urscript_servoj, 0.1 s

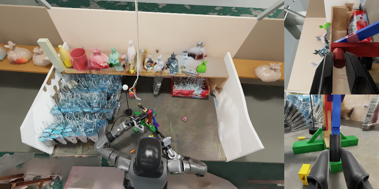R joints -14 -65 61 -32 27 -25 -32, 234 -59 86, 82 57 3, 57 -82 2, 16. L joints -43 68 -20 -33 11 -1 -19, 294 27 255, 57 -82 2, 2 -1 -100, 16. Camera -134 31 1120, 56 4 -83, 7 -100 1
servoj([-0.2464, -1.1333, 1.0577, -0.5603, 0.4781, -0.4290, -0.5574]) # right
rq_move(207) # right
servoj([-0.7462, 1.1797, -0.3544, -0.5826, 0.1980, -0.0153, -0.3268]) # left
rq_move(206) # left

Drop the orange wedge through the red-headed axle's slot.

servoj([-0.2983, -1.1032, 1.0546, -0.5437, 0.5440, -0.3658, -0.5440]) # right
rq_move(221) # right
rq_move(255) # left
